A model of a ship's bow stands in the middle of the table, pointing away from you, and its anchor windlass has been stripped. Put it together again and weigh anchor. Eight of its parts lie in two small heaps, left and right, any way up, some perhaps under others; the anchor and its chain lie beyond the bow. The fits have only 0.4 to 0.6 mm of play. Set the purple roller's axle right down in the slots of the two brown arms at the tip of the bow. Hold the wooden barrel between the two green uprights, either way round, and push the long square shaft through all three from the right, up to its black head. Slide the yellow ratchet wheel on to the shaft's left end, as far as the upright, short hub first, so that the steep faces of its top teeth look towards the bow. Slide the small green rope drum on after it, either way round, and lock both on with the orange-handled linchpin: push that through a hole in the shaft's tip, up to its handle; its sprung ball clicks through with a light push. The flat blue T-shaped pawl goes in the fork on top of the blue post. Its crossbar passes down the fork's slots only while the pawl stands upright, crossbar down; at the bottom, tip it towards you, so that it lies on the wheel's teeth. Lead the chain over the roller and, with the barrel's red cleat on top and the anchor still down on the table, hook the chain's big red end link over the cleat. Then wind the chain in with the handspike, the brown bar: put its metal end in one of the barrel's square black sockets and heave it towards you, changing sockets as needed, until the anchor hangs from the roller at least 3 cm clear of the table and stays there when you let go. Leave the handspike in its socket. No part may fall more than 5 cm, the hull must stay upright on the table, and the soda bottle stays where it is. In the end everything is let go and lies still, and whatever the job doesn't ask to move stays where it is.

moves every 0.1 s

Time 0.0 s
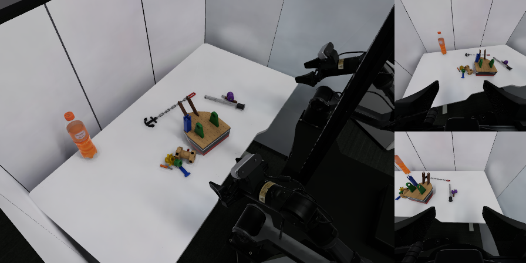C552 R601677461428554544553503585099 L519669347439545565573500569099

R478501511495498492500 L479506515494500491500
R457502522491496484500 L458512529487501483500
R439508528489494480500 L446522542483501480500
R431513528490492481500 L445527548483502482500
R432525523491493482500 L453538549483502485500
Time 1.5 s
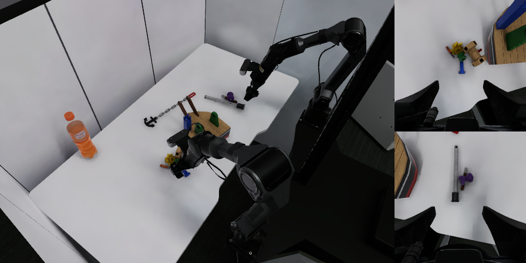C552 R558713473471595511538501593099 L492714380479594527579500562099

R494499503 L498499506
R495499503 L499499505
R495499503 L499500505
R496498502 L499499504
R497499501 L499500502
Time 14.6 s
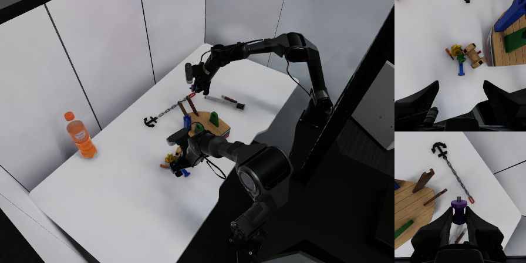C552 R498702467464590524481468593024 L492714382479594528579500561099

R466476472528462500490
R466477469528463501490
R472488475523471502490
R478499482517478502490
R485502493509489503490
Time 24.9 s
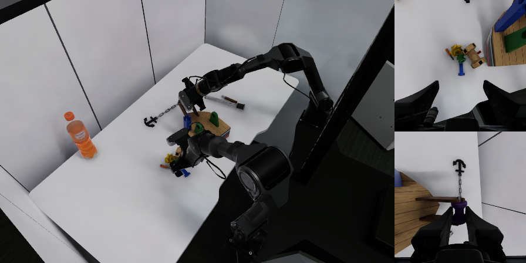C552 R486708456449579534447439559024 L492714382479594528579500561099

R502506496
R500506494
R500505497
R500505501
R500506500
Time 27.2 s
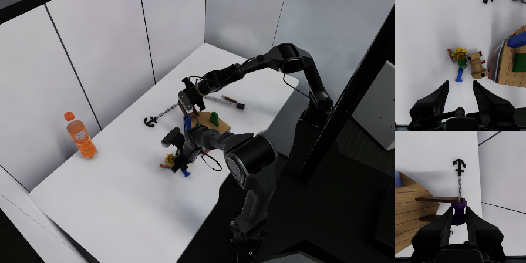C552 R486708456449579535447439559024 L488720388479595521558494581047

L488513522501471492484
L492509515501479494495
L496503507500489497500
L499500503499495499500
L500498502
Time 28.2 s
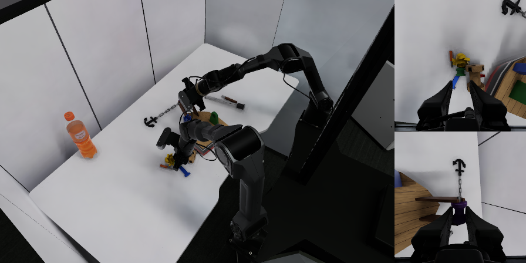C552 R486708456449579535447439559024 L485723393480597517537491592037

hold
hold
hold
L498513502
L495526503
L493529505
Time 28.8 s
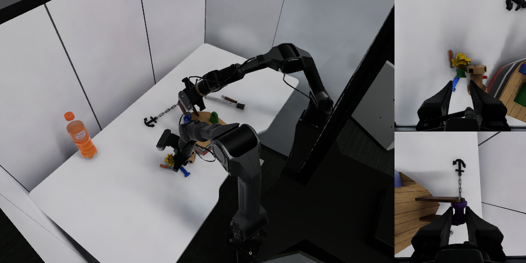C552 R486708456449579535447439559024 L484727394481597516537493592037

L493527504
L494519502
L495513500
L496507499
L497503499
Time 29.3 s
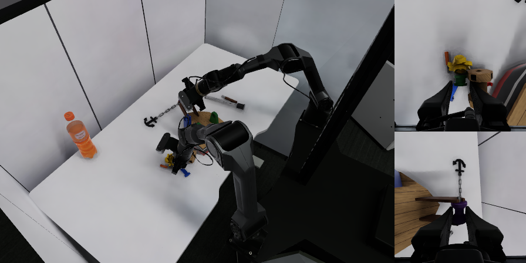C552 R486708456449579535447439559024 L483733395481597516538492592037

L498502498
L498501498
L498501498
L498501498
L499501498
hold
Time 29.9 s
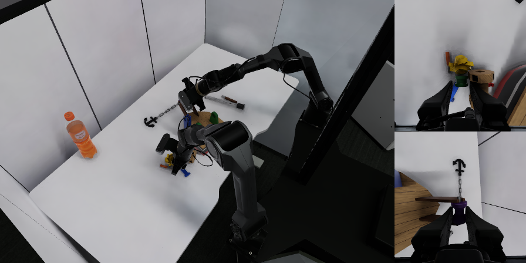C552 R486708456449579535447439559024 L483734395481597516538492592037

hold
hold
hold
L500499500500500501479
L500499500500500501479
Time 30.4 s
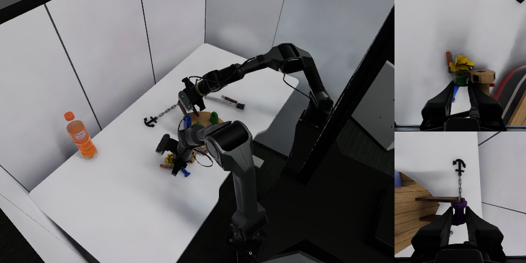C552 R486708456449579535447439559024 L483734395480597516537492592029

L500499501500500501487
L500499501500500500487
L500499501500500500487
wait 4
L498483498499500501490
L497467495499500503490
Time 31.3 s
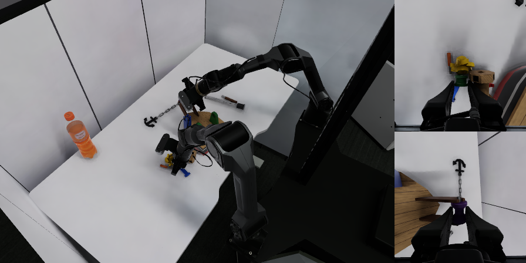C552 R486708456449579535447439559024 L482732395479596517537492593029

L484467476493500513490
L473477456486500522490
L465493443482500528490
L462502440481500530490
L473517459487500521490
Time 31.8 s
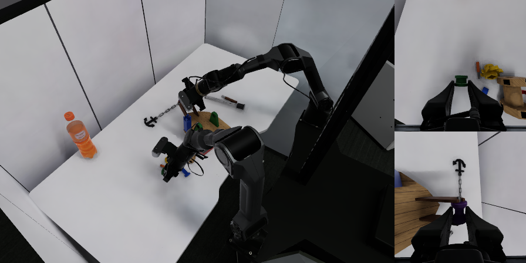C552 R486708456449579535447439559024 L471726378451587501536520591029

L484528478493500512490
L493530491497500505490
L499526496
L500516498
L500510497
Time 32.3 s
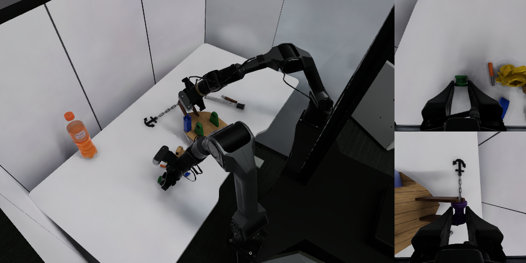C552 R486708456449579535447439559024 L468734375444583498535526590029

L501507497
L501506496
L501505496
L501505496
L501505496
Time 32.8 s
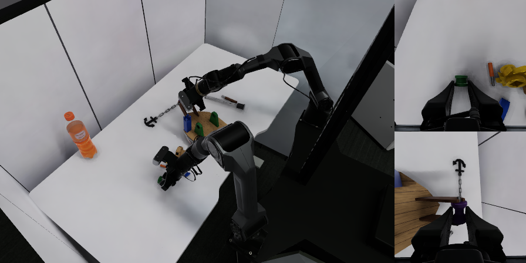C552 R486708456449579535447439559024 L468735375444583498535526590029

L501504496
L501502497
hold
hold
hold
hold
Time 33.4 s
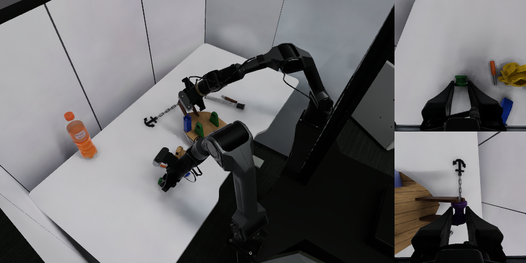C552 R486708456449579535447439559024 L468735374444583497535526590029

L500500500500500500518
L500500500500500500518
L500500500500500500512
hold
hold
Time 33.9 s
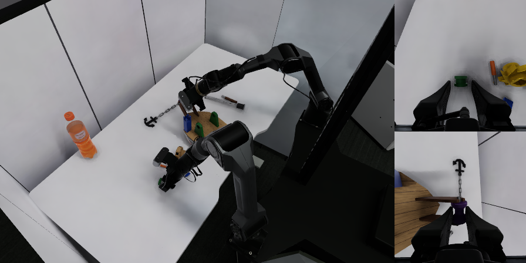C552 R486708456449579535447439559024 L468735374444583497535526590045

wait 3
L509488499497502498500
L518477498494505496500
L519481494487512490500
L517490492483517486500
L515498496483522482500
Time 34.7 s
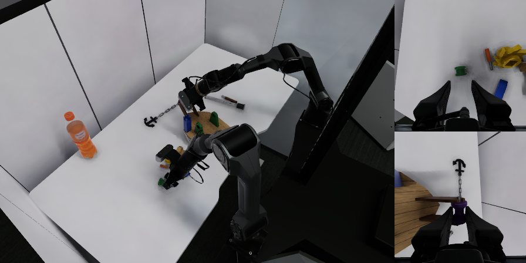C552 R486708456449579535447439559024 L474732372454588492550533580045

L515500500486525480500
L516499507490528479500
L518498512494530478500
L518496519499532479500
L519495523503534479500
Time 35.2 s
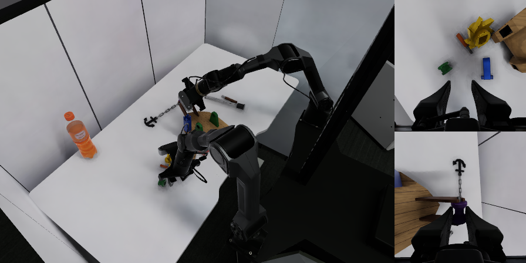C552 R486708456449579535447439559024 L481732374478598495585521548045

L518491530508536481500
L517489534511537483500
L514484540516538487500
L512481543520539490500
L508478544522538494500
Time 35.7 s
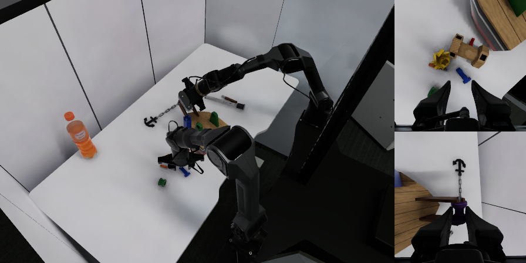C552 R486708456449579535447439559024 L487727387502598518600498501045

L505476544523536497500
L503479535519527499500
L502482526515519500500
L501489516509510500500
L501493509505505500500
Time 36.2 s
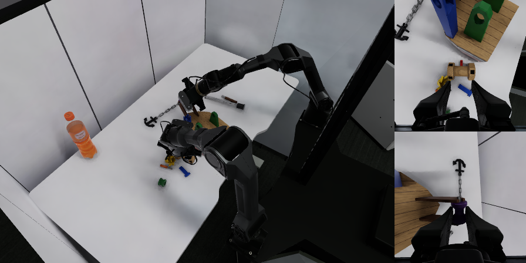C552 R486708456449579535447439559024 L488721396511593536595500470045

L501495506503502499500
L501496505
L501496505
L501496505
L501497504
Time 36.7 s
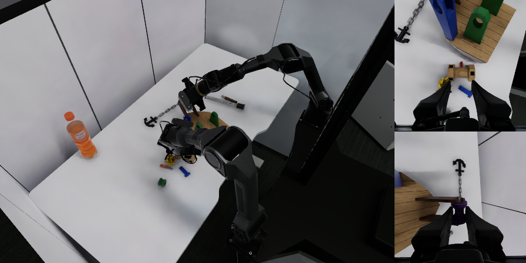C552 R486708456449579535447439559024 L488721397512592537595500470045

L500498502
hold
hold
hold
hold
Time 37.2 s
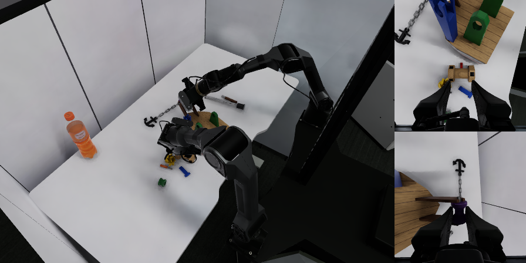C552 R486708456449579535447439559024 L488720398512592537595500469045

L500500500500499500535
L500500500500500500535
L500500500500500500521
hold
hold
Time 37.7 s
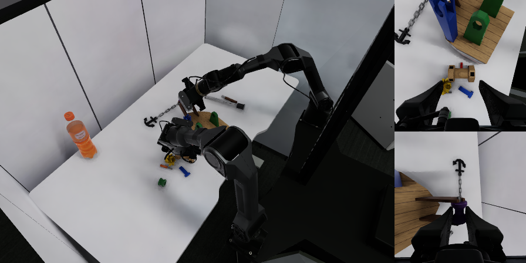C552 R486708456449579535447439559024 L488720398512592537595500469080

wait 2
L502512506500501501500
L505524512500503501500
L504528513
L505526513
L503518509
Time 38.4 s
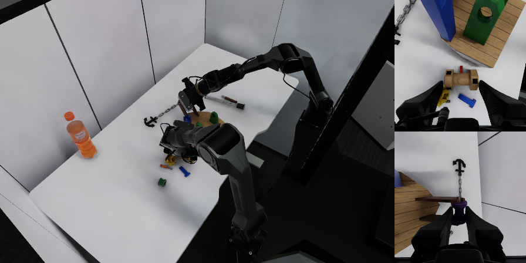C552 R486708456449579535447439559024 L489728401513592537595499467080

L503512506
L503507502
L502504501
L502503500
L503503500
L502503500
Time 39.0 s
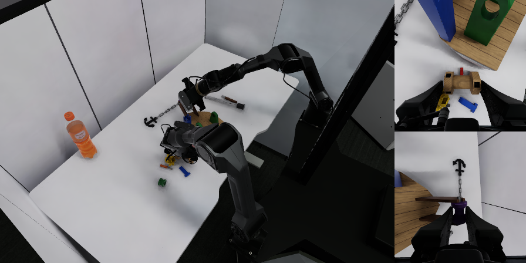C552 R486708456449579535447439559024 L489730402513592537595500467080

L502503500
L502502500
L502501500
hold
hold
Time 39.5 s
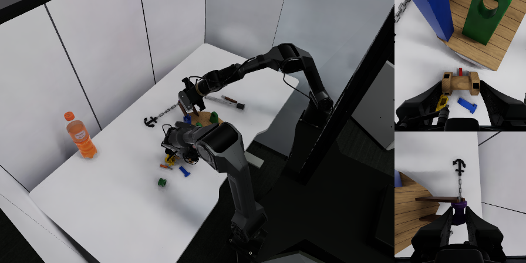C552 R486708456449579535447439559024 L490731402513592537594500467080

hold
hold
L500500500500500500480
L500500500500500500480
L500500500500500500487
L500500500500500500486
L500500500500500500486
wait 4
L500482500
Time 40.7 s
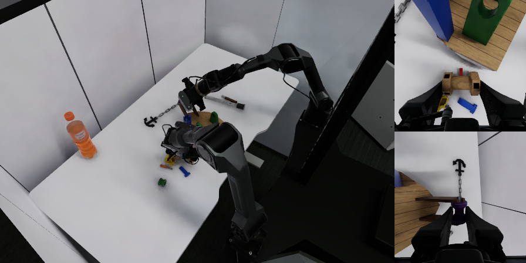C552 R486708456449579535447439559024 L490731402513592537594500467074

L500464499
L485452493500495504490
L470448487499491508490
L450458477498485513490
L435468468497481517490
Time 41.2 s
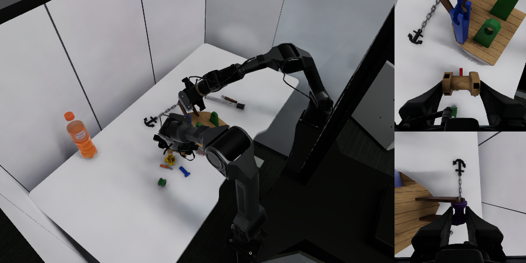C552 R486708456449579535447439559024 L481716398501593536597508476074

L428475462497479520490
L424478459497478521490
L423478458499477523490
L423478457500477524490
L424477455502479524490
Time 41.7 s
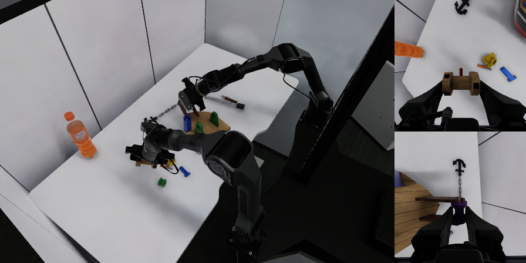C552 R486708456449579535447439559024 L453711382467590527594533504074

L426478453502480524490
L429479451504482525490
L431481450505483526490
L433486449509487526490
L435489449512490526490
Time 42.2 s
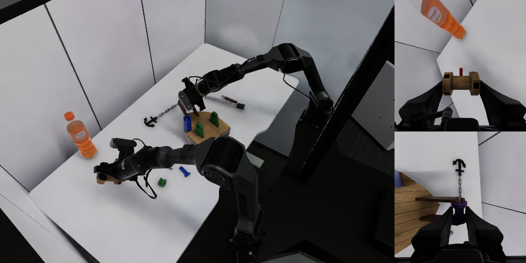C552 R486708456449579535447439559024 L425707362434573521575560528074

L450494458515496522490
L473504475518503512490
L489517484527510506490
L514532497534516495490
L534540505538519487490
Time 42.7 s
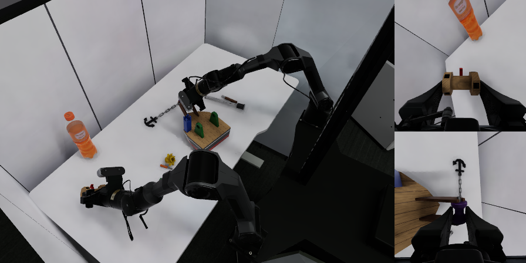C552 R486708456449579535447439559024 L418715352429555544571556544074

L552536514539519479490
L561530518539519476490
L562524517536516476490
L559521515533514476490
L538519510522509485490
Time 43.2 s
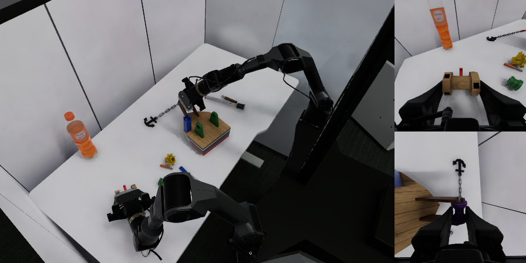C552 R486708456449579535447439559024 L441728358458542581590507543074

L519517506512505493490
L506511502505502498490
L501505500
L499502499
L499501498
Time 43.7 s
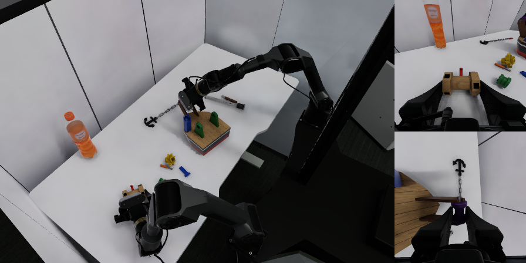C552 R486708456449579535447439559024 L444731359463538585592500540074

L498501498
L499501498
L499501498
L499501498
L499501498
L499501498
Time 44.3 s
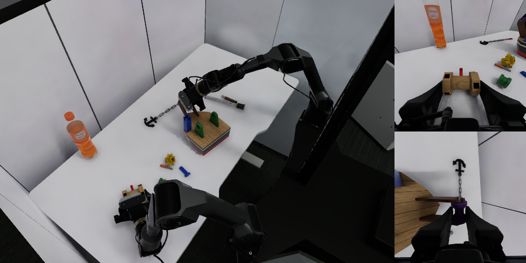C552 R486708456449579535447439559024 L444731359463537585592500540074

L499501498
L499501498
hold
hold
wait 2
R500500501500500500517 L500501500499500500514
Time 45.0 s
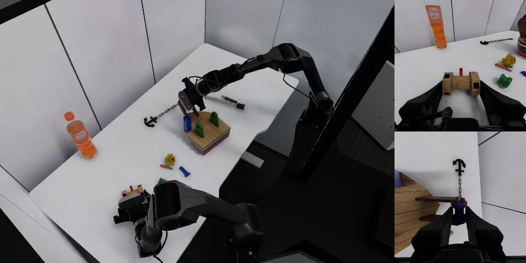C552 R486708456449579535447439559026 L444731359462537585591500540075

R500500500500500500517 L501501500499500500514
R500500500500500500512 L501501500499500500510
R499498500
R499496500 L501498502
R499496500 L501498502
R499497500 L501498502
R499497500 L501498501
R499497500 L501498501
R512485498498503500500 L506492486500499501500
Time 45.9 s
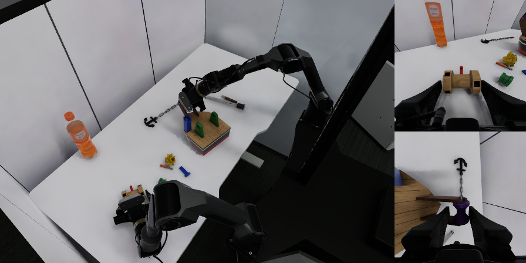C552 R487710456450579535446440559040 L444732358462538584591501541086

R525473496496507500500 L512486470499498501500
R545480513490520499500 L501481458492493502500
R558492528484531497500 L488478454486489503500
R566511534480538496500 L466476461480482503500
R570522536479541495500 L451475467478477502500
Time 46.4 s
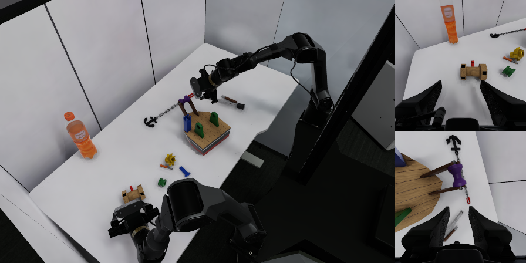C552 R506705463464586536468452582040 L440725343450549571585511551086

R572527529480541495500 L440467474480469501500
R572529523481541495500 L434458480484463502500
R571532515482539494500 L443453489493457499500
R571534510483539494500 L453452495500454497500
R565534504485535495500 L473461505508453492500
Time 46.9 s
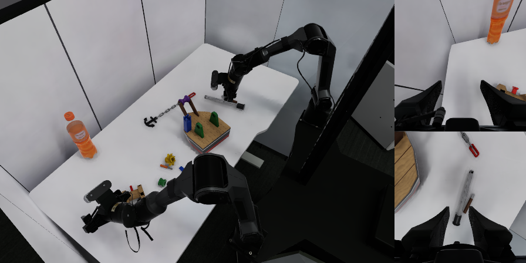C552 R536717470490596527514475596040 L418710339426560529551522583086

R560533500487532495500 L488468512513453490500
R542525498491523497500 L508481520517455486500
R527517498494516499500 L522490525518456483500
R512508499497509501500 L538506530517460480500
R504503500499505502500 L548519534516463477500
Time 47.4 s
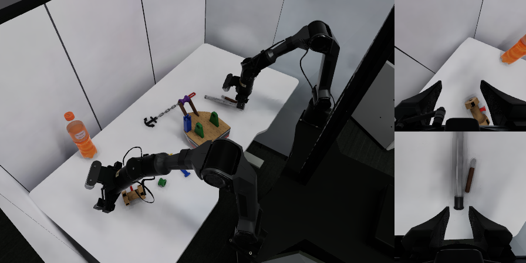C552 R551725470502598519537482591040 L421705349431572501503501600086

R500501500499503502500 L555529533512469475500
L558535532508473475500
L556538527504478476500
L553537523501481478500
L539527515500486484500
